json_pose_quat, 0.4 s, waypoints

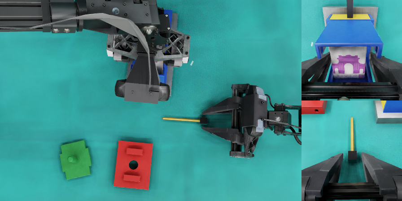R -51 -121 15, 7 86 -50, 100 -8 0, 29. L 69 5 94, 0 0 -100, 10 100 0, 59. Camera -160 -6 800, 19 1 -98, 0 -100 -1
{"right": {"position": [-0.051, -0.121, 0.015], "rotation": [0.338, -0.639, -0.586, -0.365], "gripper": 0.029}, "left": {"position": [0.069, 0.005, 0.094], "rotation": [0.000, 0.049, 0.999, 0.002], "gripper": 0.059}}

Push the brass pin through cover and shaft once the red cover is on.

{"right": {"position": [-0.051, -0.122, 0.015], "rotation": [0.339, -0.635, -0.588, -0.368], "gripper": 0.000}, "left": {"position": [0.069, 0.005, 0.116], "rotation": [0.001, 0.045, 0.999, 0.002], "gripper": 0.060}}
